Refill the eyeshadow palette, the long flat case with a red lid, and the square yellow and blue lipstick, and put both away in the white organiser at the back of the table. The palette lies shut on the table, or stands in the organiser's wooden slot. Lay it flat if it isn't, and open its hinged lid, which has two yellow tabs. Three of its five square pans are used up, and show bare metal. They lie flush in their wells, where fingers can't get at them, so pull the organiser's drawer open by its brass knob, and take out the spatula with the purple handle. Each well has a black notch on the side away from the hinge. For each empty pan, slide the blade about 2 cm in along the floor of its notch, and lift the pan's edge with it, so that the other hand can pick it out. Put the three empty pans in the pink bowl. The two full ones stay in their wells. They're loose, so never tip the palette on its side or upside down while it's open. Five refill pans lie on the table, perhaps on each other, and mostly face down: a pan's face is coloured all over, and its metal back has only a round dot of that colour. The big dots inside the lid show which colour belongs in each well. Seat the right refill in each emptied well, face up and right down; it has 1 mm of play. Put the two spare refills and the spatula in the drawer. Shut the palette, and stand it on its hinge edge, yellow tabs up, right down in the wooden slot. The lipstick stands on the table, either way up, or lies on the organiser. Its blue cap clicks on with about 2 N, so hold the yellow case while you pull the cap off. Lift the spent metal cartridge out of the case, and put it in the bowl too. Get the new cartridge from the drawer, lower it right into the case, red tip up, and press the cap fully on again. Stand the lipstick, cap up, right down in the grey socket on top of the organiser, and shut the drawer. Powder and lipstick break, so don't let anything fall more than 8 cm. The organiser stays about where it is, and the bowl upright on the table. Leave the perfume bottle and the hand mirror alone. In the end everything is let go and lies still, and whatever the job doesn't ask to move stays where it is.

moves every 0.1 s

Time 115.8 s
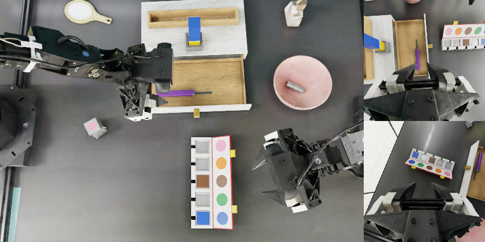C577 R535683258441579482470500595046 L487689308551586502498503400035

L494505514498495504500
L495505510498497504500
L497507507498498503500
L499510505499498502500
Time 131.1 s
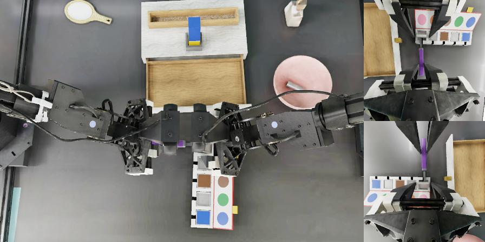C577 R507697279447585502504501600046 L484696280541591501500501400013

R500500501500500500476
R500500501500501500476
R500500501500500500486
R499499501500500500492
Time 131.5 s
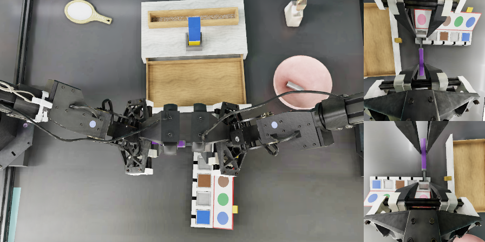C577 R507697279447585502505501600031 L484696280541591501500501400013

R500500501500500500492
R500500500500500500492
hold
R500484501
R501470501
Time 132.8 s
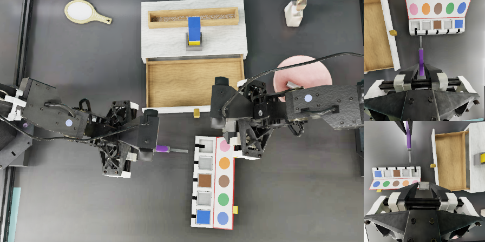C577 R520684288454589506511499599031 L475694278542591496490501401013

R534497519500505495490 L494506489500507501490
R539496525500506494490 L495507488500508501490
R530498518500505495490 L495506490500506501490
R529499518499506496490 L499510493499503502490
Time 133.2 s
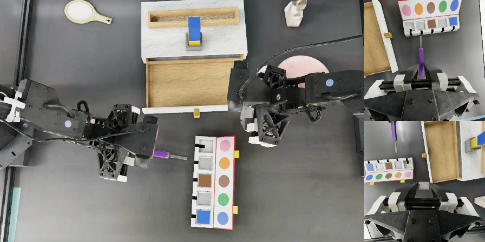C577 R530682294459591508516498599031 L475694275542591493482501402013

R534498519499506495490 L503514496
R539497524499508495490 L508516496500502501490
R530500517499506496490 L508511497
R530500516499507496490 L506506497
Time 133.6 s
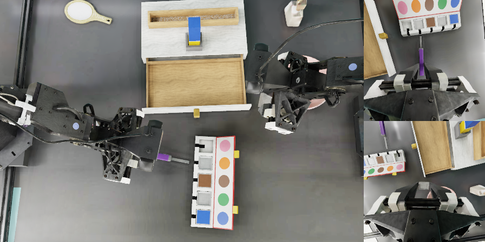C577 R540680300463593510523499597031 L476698274541591492480501402013

R534500518498508495490 L503504498
R540499523498510495490 L503503498
R531501517498508496490 L502503498
R531506515498509497490 L502503498
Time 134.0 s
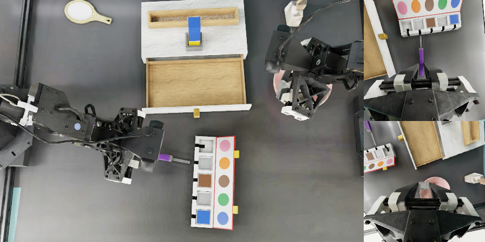C577 R550679307467594512533499595031 L477698274541591492480501402013

R533510516498510497490 L501503498
R529509515498509497490 L500502498
R521517510498507497490
R514523504498504498490
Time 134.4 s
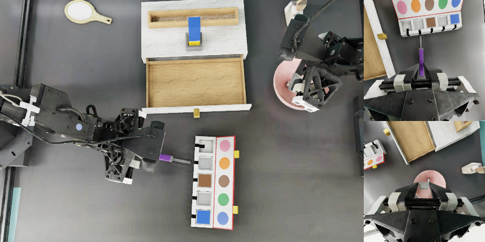C577 R557681311469594514541500591031 L477699274541591492480501402013

R511526502498502498490
R510523502499502498490
R508520500499502498490
R507519499499501497490
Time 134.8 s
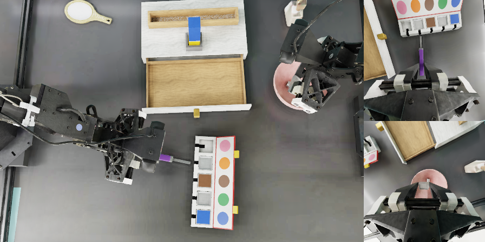C577 R558687312469594514542500591031 L477699274541591492480501402013

R506517498498501497490
R506516498498501497490
R506516498
R506516498
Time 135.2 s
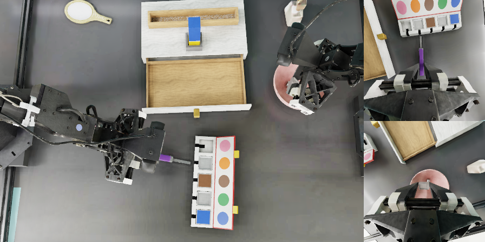C577 R558690312470594514542500591031 L477699274541591492480501402013

R507516498
R507512498
R507509498
R507507498
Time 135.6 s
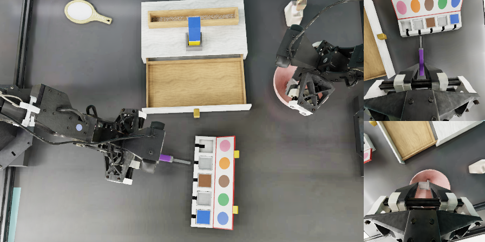C577 R558692312470594514542500591031 L477699274541591492480501402013

R507507498
R507507498
R507507498
R506506499
R504504499
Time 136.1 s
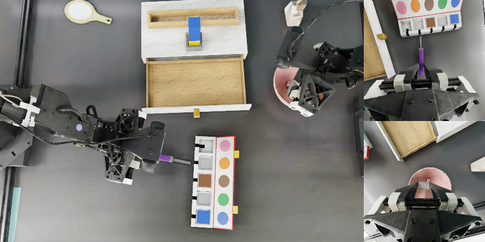C577 R560693312472595513543500590031 L477699274541591492480501402014

R502502499
R501501500
hold
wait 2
R500499500500500500514 L503500500
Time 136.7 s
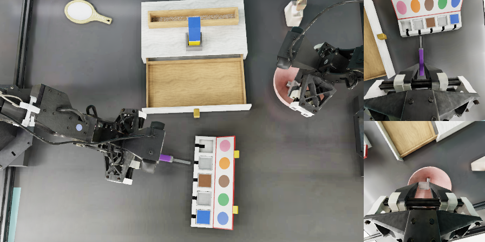C577 R560693312472595513543500590032 L477699274541591492480501402014

R500500499500500500514 L505501501500501501490
R500485500500500500510 L506501501
R500470499 L506501501500501501490
R497466501 L506501503
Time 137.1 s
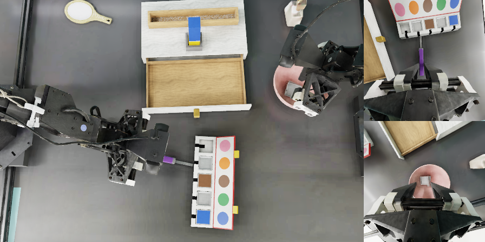C577 R561689311474596512543501590043 L479699273540591492478500402014

R491468498501498503500 L504501503
R487471494502496503500 L502500504
R477478484503492504500 L501501504
R468487475503489505500 L502500504
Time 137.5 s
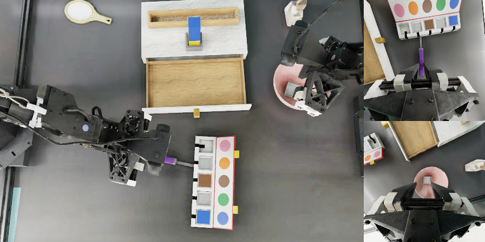C577 R558682308471595512538500592043 L479699273540591491478500402014

R471493477502490505500 L502500504
R469496476502490505500 L501500503
R467497475502491506500
R464497470502490507500 L501500501
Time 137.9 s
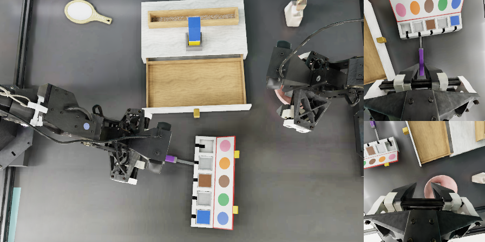C577 R549683300466594510528500596043 L479699274540591492479500402014

R463497468502490507500 L501500501
R463498469502491507500 L502500501
R464498469501491506500 L502500502
R464497469501492507500
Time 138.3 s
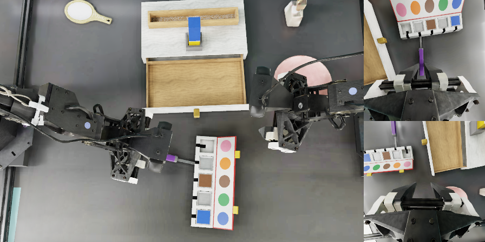C577 R538684290460591508518499598043 L480700274540591492478501402014

R463497468501493507500 L501500501
R463496467501493507500 L501500502
R463496467500493507500
R464497467500494507500 L501500501
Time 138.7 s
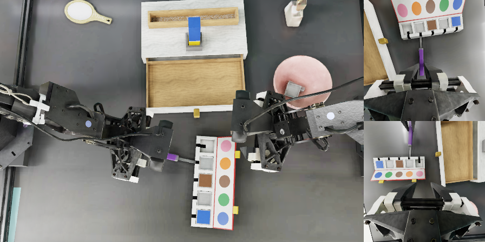C577 R528686280455589506512499599043 L480699275540591492478501402014

R464497467500495507500 L501500502
R463500469500495507500 L501501500
R462504470499495507500 L501501498
R469503478499496506500 L501501498500499500490
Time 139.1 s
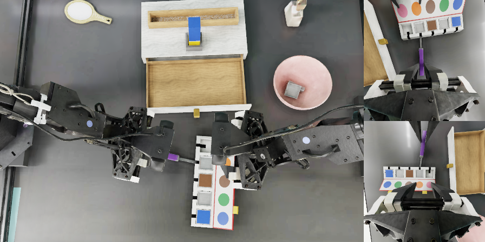C577 R517689272450587504508500600043 L481700275540591492478501402014

R475505486499498505500 L501501497499498500490
R479507493500499504500 L502501495500497500490
R483503496500499504500 L504501493500496500490
R488497498501499503500 L506501491500496500490
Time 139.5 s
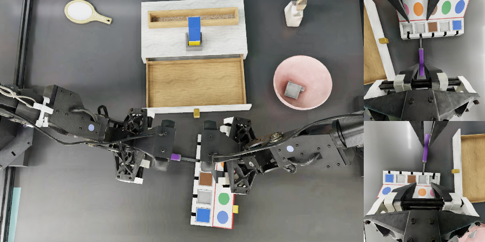C577 R513694271449586504507499600043 L482700274540591494484500401014

R491492498501499503500 L507500490500496500490
R492491497500500503500 L507500490501495500490
R493492497 L507500491501495500490
R493491497 L507500491501496500490
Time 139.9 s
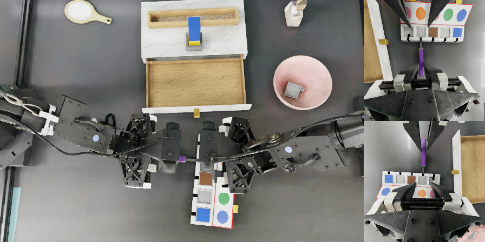C577 R512694271449586505507499600043 L485700272541591497493500400014

R494491497 L505500494
R495492497 L503499496
R496493498 L501497498
R497494498 L501494497
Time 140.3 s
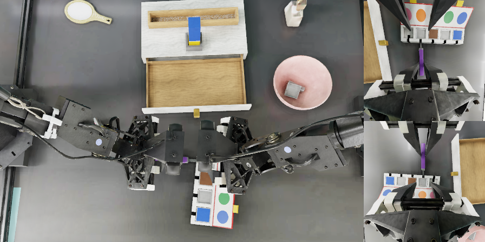C577 R511693271448585505507499600043 L486700272540592498494500400014

R499496499 L500492497
R499496499 L500490498
R499498499 L501488497
R500500499 L502486498
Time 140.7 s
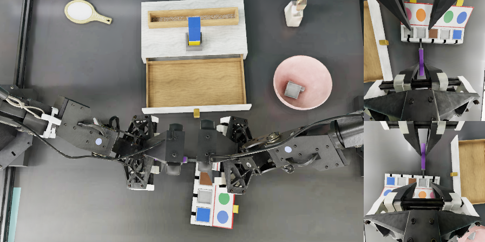C577 R510692271447585505507499600043 L485699272539592498494501400014

L502488498
L502490498
L502492498
L502493498
L501493499
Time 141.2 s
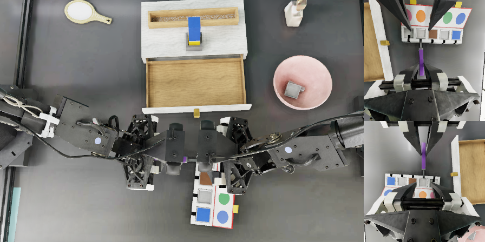C577 R510692271447585505507499600043 L485698272539592498494500400014

L502493498
L501494498
L500497498
L500498499
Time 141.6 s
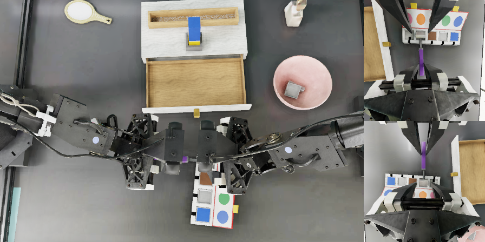C577 R510692271447585504507499600043 L486696272541591498494500400014

hold
hold
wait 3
R499504500
R498507499499501500500
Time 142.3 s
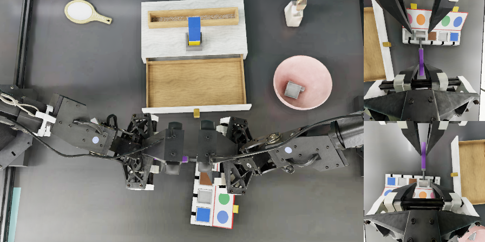C577 R510692270446584504507500600043 L486696272541591498494500400014

R498510499
R498513499500502499500
R499515500
R499515499500501498500
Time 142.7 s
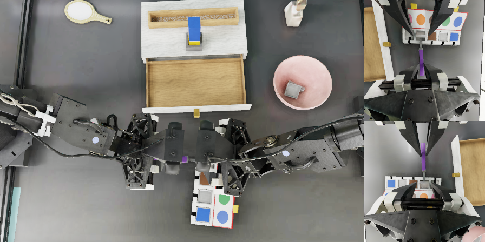C577 R509694270446584505510501600043 L486696272541591498494500400014

R499513499
R500511500
R501509501
R502508501
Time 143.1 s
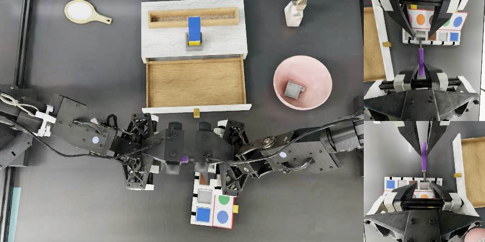C577 R508695270446584505510501599043 L486696272541591498494500400014

R502507501
R502507501
R501505501
R501503501
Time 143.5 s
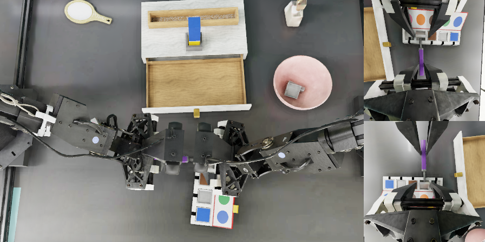C577 R509697270447585505510501599043 L486696272541591498494500400014

hold
hold
R500501501500500500479
R500501501500500500479
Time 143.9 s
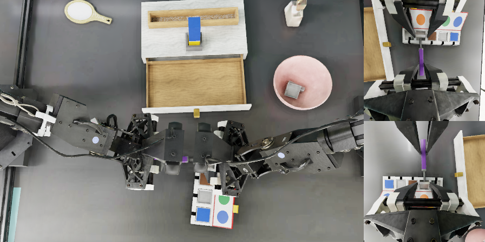C577 R509697270447585505510501599033 L486696272541591498494500400014

R500501501500500500488
R500500500500500500492
R500500500500500500492
R500500500500500500492
R501485501
R501471502
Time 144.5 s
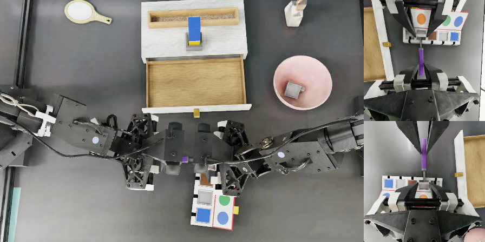C577 R509696270448585505509500600031 L486696272541591498494500400014

R499468502
R505469508499503501490 L489499500
R512473515500503500490 L479497500
R522479524500504499490 L478497496500502500490
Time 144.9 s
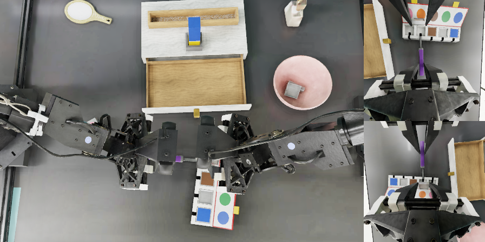C577 R511687272448586505510500599031 L482696272541591498493501400014

R530487530500505497490 L481498491500503500490
R534493532500505496490 L484499489500504500490
R526496524500504497490 L489500492499503500490
R526496522500504497490 L490501487499505500490
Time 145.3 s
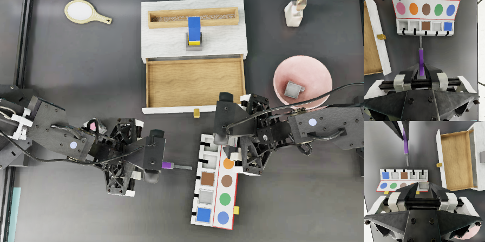C577 R520684281452587508515499599031 L477695268541591496488500401014

R529496525500504496490 L490501481499507500490
R533495530499505495490 L488501476500509499490
R525497523499505497490 L491501481500507499490
R526498522499506497490 L495504486500505500490
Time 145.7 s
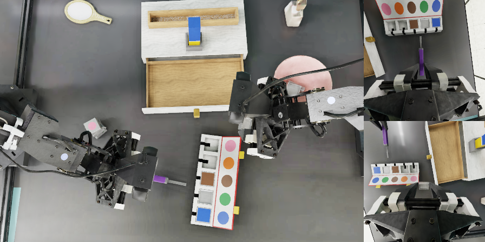C577 R529682289456589510519499598031 L475695261541591492479501402014

R530498523499506496490 L498506488499504501490
R535497529499507495490 L499509486500505501490
R526498523499506496490 L500508489500504501490
R527499522499507496490 L505509492
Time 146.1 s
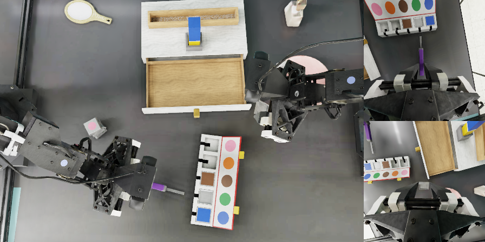C577 R538681297460591512526499597031 L474696258540591489474500404014

R530499523499507496490 L509510496
R535499528498509495490 L511511498
R527500521498507496490 L509508500
R527500520498508496490 L506505500
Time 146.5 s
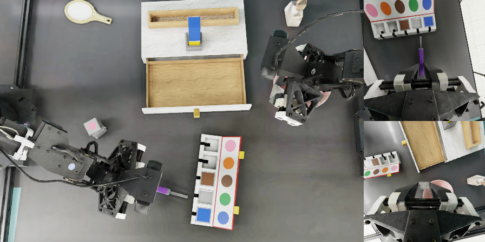C577 R546679305464592514534499594031 L476698256540591489473500404014

R530500521498509496490 L504503500
R535499527498511496490 L504503500500499501490
R527501520498509497490 L503503500
R526506519497509496490 L502503500
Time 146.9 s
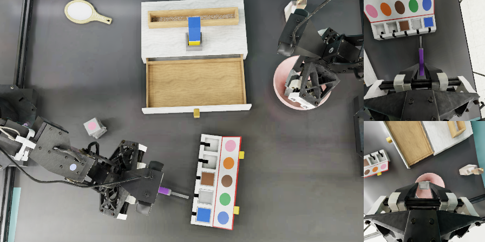C577 R555678313468593516544500590031 L476698256540591489473500404014

R528509520497510496490 L502502500
R526510518497509496490 L502503500
R519517511498506497490 L501502500
R512523504498504498490
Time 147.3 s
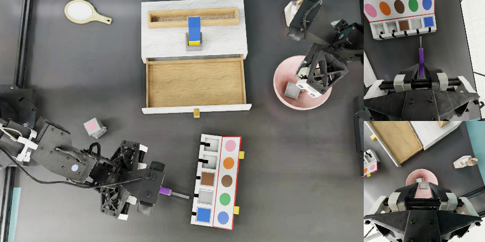C577 R562681318472594517552500585031 L476699256540591489473500404014

R509526502498502498490
R508521502498502498490
R507519501
R506517499
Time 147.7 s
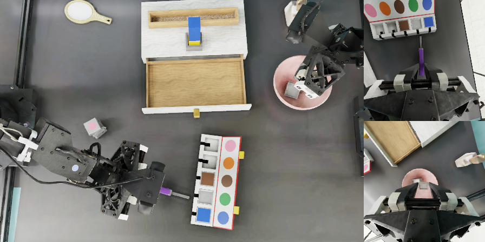C577 R563686319472594517553500585031 L477699256540591489473500404014

R505516498
R505516498
R505515498
R505515498
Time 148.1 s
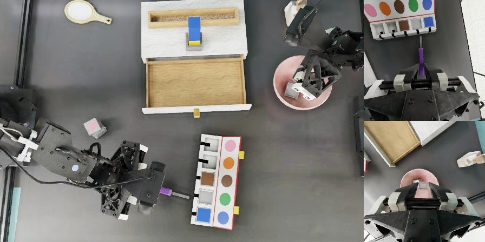C577 R563689319472594517553500585031 L477699256540591489473500404014

R506514497
R506511497
R506508497
R505507498
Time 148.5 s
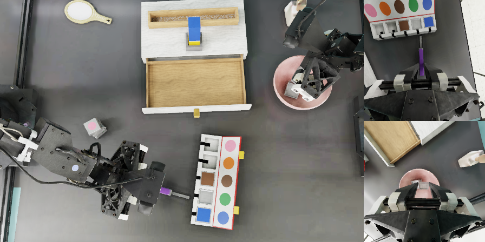C577 R563691319472594517553500585031 L477699256540591489473500404014

R506507497
R505506497
R505506498
R504505498
R503503499
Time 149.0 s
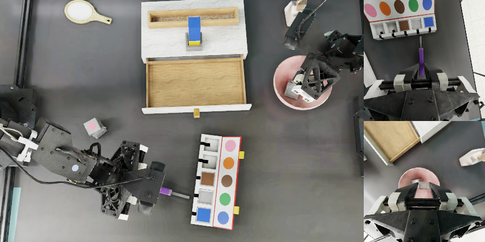C577 R563692319473595516554501584031 L477699256540591489473500404014

R502502499
R503502499
R502501500
hold
R501501499
R501501499
R501501499
hold
R501501499500500500514 L504500502
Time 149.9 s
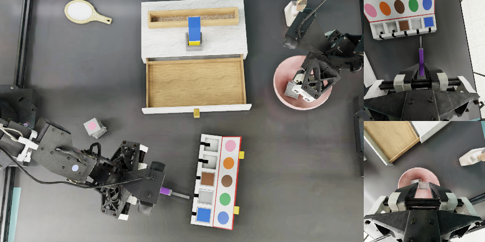C577 R564692319473595516554501584032 L477699256540591489473500404014

R501501499500500500514 L507501505500501500490
R500485499500500500510 L507501506
R497468501 L508500504500502500490
R494463503 L506500502
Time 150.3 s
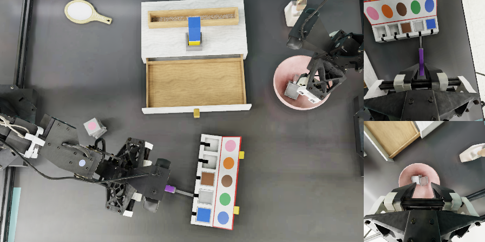C577 R566689317476596514553501585043 L479699258539591488472500404013

R489465499502498503500 L503500501
R485468494503497504500
R477476483503493505500
R471485473504490505500 L501499500
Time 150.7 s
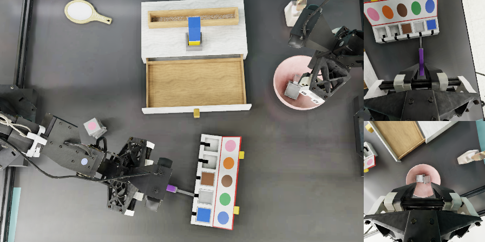C577 R563682314475596515550500587043 L480699258539591488471500404013

R472490474503490505500
R471492472503490505500 L501500500
R470494471503490505500
R467494467503489506500
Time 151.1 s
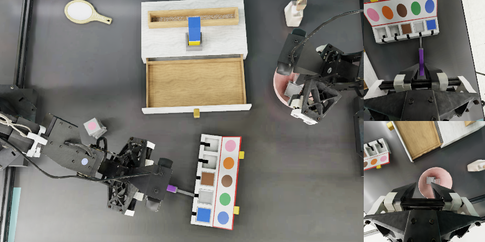C577 R556682304471595514539498592043 L480699258539591488471500404013

R467495465503489506500 L501500500
R466495465502490506500 L501500501
R467495464502490506500 L502500502
R466495464502491507500
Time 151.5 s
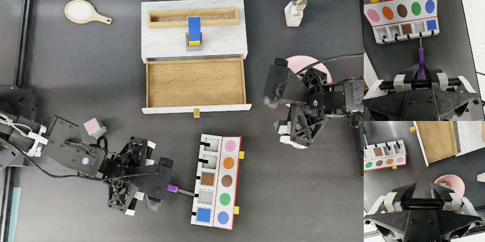C577 R547683292467593513529497596043 L480699258539591488471500404013

R466495463502491507500 L501501502
R466494462501492507500 L501500502
R467494462500493507500 L502500503
R467494462500493507500 L502500503
